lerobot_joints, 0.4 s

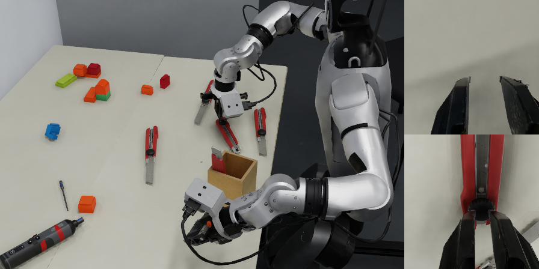R joints -82 -52 92 -6 1 35 66, 284 -138 34, 4 -12 -99, 88 47 -2, 10. L joints 14 66 23 -9 -51 42 -26, 259 322 75, 71 -18 -68, -24 -97 1, 23. Camera 87 1010 819, 17 -79 -59, -98 -21 0
{"right_j1.pos": -82.1, "right_j2.pos": -52.0, "right_j3.pos": 92.1, "right_j4.pos": -5.6, "right_j5.pos": 0.9, "right_j6.pos": 34.7, "right_j7.pos": 66.4, "right_grip.pos": 12, "left_j1.pos": 13.9, "left_j2.pos": 65.8, "left_j3.pos": 23.1, "left_j4.pos": -8.8, "left_j5.pos": -50.9, "left_j6.pos": 41.6, "left_j7.pos": -26.5, "left_grip.pos": 29}

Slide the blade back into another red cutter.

{"right_j1.pos": -85.6, "right_j2.pos": -52.3, "right_j3.pos": 92.1, "right_j4.pos": -10.3, "right_j5.pos": 1.2, "right_j6.pos": 39.2, "right_j7.pos": 69.2, "right_grip.pos": 18, "left_j1.pos": 13.9, "left_j2.pos": 65.8, "left_j3.pos": 23.1, "left_j4.pos": -8.8, "left_j5.pos": -50.9, "left_j6.pos": 41.6, "left_j7.pos": -26.5, "left_grip.pos": 30}
